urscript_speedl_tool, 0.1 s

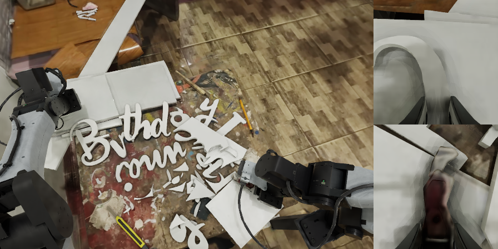R 200 670 110, -31 94 13, 35 -1 94, 28. L -384 626 374, -21 77 60, 94 -2 35, 22. Camera 695, 0 91 42, 100 0 0

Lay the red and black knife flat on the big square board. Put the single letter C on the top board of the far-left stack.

speedl(in_tool([0.000, 0.000, 0.000, 0.00, 0.00, 0.00]), a=5) # right
rq_move(194) # right
speedl(in_tool([-0.002, -0.001, -0.002, -0.01, -0.03, 0.00]), a=5) # left
rq_move(212) # left
